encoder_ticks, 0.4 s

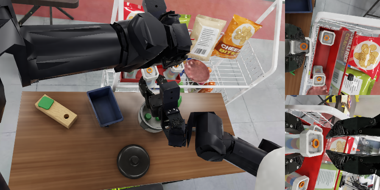R joints -26 -30 58 -115 -48 31 -63, 520 -35 150, 94 5 -35, 13 -97 22, 40. L joints -95 28 -98 -101 159 0 68, 521 -21 225, 37 -16 -92, 13 -97 22, 25. Camera 157 204 747, 42 -29 -86, -15 -96 25
1753,1712,2707,734,1502,2398,1336,40,972,2361,933,901,3862,2046,2824,25

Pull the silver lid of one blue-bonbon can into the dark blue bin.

1753,1712,2707,734,1502,2398,1335,25,989,2348,922,922,3854,2050,2807,24
